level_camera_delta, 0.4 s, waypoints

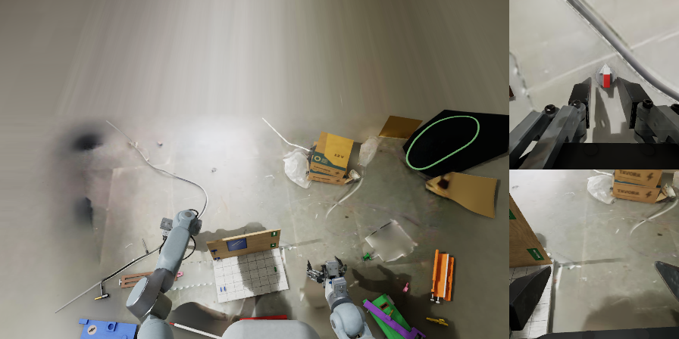R 232 1337 374, -11 59 80, 99 -1 14, 101. L -364 1533 502, -28 96 6, 18 -1 98, 26. Camera 1564, -1 87 50, 100 2 0

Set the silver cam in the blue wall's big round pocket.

L498505500500500500474
